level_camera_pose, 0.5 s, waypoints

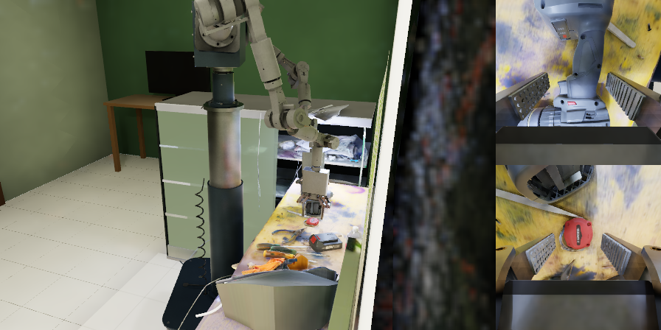R 264 718 1372, 0 100 1, 92 0 -40, 66. L 285 712 1540, -3 95 -32, -100 -1 6, 78. Base. Camera 757, 0 34 94, 100 0 0
R566679593500600501592500460066 L571678635497595468400499506078 B500500500

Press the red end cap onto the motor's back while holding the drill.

R566682593500600500592500460069 L571680635496595468400498506080
